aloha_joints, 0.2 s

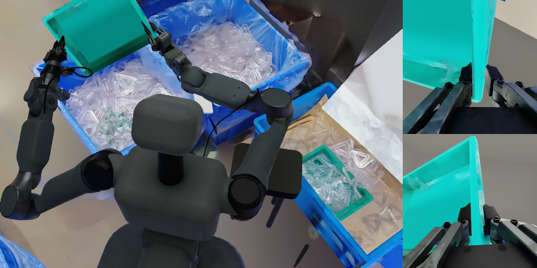R joints -154 -80 110 80 70 26 23, 620 285 752, 53 77 34, 75 -62 22, 17. L joints 97 -36 -84 -113 86 -14 11, 500 593 712, 98 19 8, -13 88 -47, 17. Camera -434 -190 1720, 53 13 -84, 23 -97 0
[1.690, -0.635, -1.469, -1.974, 1.492, -0.236, 0.198, 0.16, -2.682, -1.390, 1.919, 1.399, 1.221, 0.454, 0.399, 0.17]

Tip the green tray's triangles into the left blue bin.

[1.692, -0.567, -1.531, -2.037, 1.355, -0.357, 0.455, 0.00, -2.659, -1.382, 1.960, 1.336, 1.404, 0.343, 0.215, 0.00]
